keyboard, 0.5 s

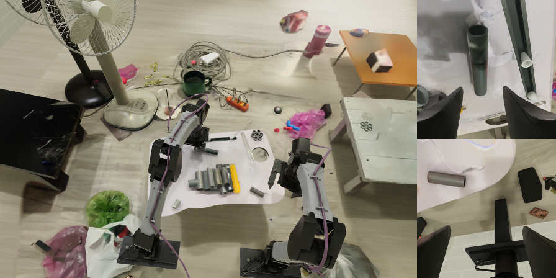R 309 858 329, 3 99 14, 92 3 -38, 86. L 3 925 578, 3 100 7, 23 -7 97, 48. Camera 985, 2 84 55, 100 -2 0

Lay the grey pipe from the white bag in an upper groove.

L> d2 f20 k1 j1 x1
